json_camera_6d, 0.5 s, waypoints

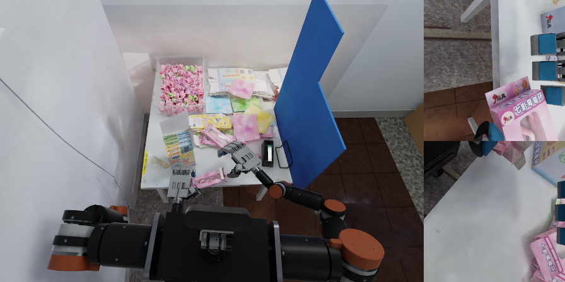R 90 144 1299, -27 55 79, 8 83 -56, 97, tips -100 -48 145, -136 -164 143, -106 -178 142, -80 -199 138. L -96 240 1301, 19 41 89, -45 -77 45, 55, tips -101 57 140, -114 138 143, -77 138 136, -47 148 130. Camera 1311, 2 -50 -86
{"right": {"position": [0.090, 0.144, 1.299], "rotation": [0.959, 0.091, 0.267, 0.076, 0.828, -0.555], "gripper": 0.097, "thumb": [-0.100, -0.048, 0.145], "index": [-0.136, -0.164, 0.143], "middle": [-0.106, -0.178, 0.142], "ring": [-0.080, -0.199, 0.138]}, "left": {"position": [-0.096, 0.240, 1.301], "rotation": [-0.873, 0.486, -0.033, -0.447, -0.773, 0.450], "gripper": 0.055, "thumb": [-0.101, 0.057, 0.140], "index": [-0.114, 0.138, 0.143], "middle": [-0.077, 0.138, 0.136], "ring": [-0.047, 0.148, 0.130]}}

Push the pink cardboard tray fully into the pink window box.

{"right": {"position": [0.093, 0.142, 1.295], "rotation": [0.960, 0.102, 0.262, 0.067, 0.823, -0.564], "gripper": 0.101, "thumb": [-0.100, -0.049, 0.145], "index": [-0.136, -0.164, 0.143], "middle": [-0.106, -0.177, 0.142], "ring": [-0.080, -0.198, 0.138]}, "left": {"position": [-0.094, 0.239, 1.298], "rotation": [-0.870, 0.493, -0.021, -0.447, -0.769, 0.457], "gripper": 0.054, "thumb": [-0.101, 0.057, 0.140], "index": [-0.114, 0.139, 0.143], "middle": [-0.077, 0.138, 0.136], "ring": [-0.047, 0.148, 0.130]}}
